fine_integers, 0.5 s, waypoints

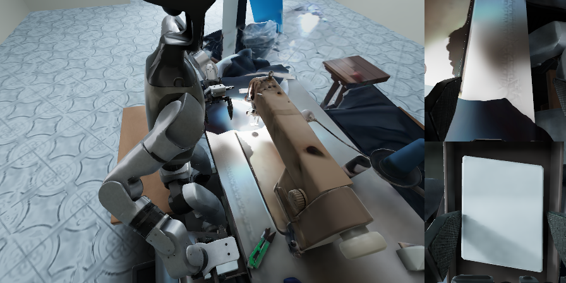R 23 -337 -24, 48 0 -88, 0 -100 0, 73. L 130 70 86, 2 -78 -62, -100 -4 1, 82. Camera -14 -414 587, 15 61 -78, 97 -24 0
2329,-33664,-2433,-30450,-55,-7710,7275,13038,7043,8607,17205,-16523,8238,8177

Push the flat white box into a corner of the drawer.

-3659,-33757,702,-30775,45,-6072,5515,13043,7030,8610,17198,-16528,8248,8220
